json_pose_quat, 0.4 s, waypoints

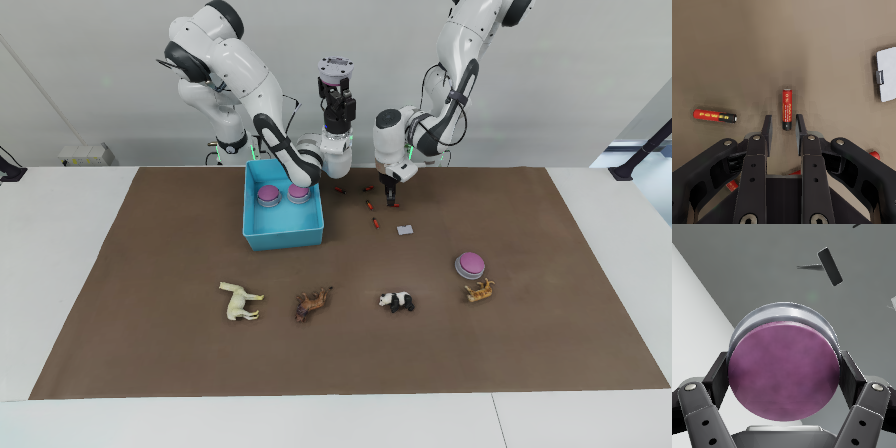R 305 -2 480, 3 -6 100, 86 51 1, 79. L 332 201 28, 1 17 -98, 99 -10 -1, 26. Camera 1052 -27 891, -58 3 -81, 2 100 2
{"right": {"position": [0.305, -0.002, 0.480], "rotation": [0.870, 0.019, 0.025, -0.492], "gripper": 0.079}, "left": {"position": [0.332, 0.201, 0.028], "rotation": [0.060, -0.740, -0.667, -0.063], "gripper": 0.026}}

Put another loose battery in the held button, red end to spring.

{"right": {"rotation": [0.870, 0.018, 0.025, -0.493], "gripper": 0.039}, "left": {"position": [0.333, 0.198, 0.015], "rotation": [0.056, -0.742, -0.665, -0.063]}}
